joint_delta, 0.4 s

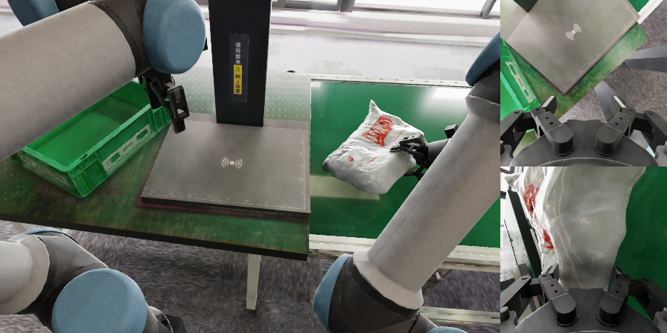R joints -217 -56 113 -142 -46 -6, 615 -334 9, 38 58 -72, -39 -60 -69, 72. L joints -204 -117 115 -90 -90 18, 332 247 313, 2 -1 -100, -67 -74 0, 85. Camera -126 18 702, 67 10 -73, 16 -99 2

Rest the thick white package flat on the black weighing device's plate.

R500491499509501500461
